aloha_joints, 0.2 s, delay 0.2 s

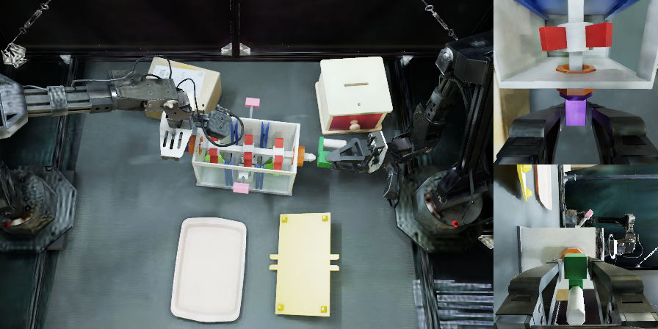R joints -72 25 72 95 90 83, 88 -209 107, -24 97 0, 1 0 100, 28. L joints 20 8 15 1 66 25, 132 124 107, 1 0 -100, -99 11 -1, 24. Camera -308 -24 1066, 37 0 -93, 0 -100 0
[0.341, 0.141, 0.265, 0.011, 1.155, 0.434, 0.38, -1.259, 0.442, 1.263, 1.660, 1.579, 1.449, 0.44]

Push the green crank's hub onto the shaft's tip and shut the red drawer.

[0.337, 0.149, 0.256, 0.011, 1.152, 0.432, 0.00, -1.225, 0.460, 1.242, 1.694, 1.585, 1.444, 0.00]
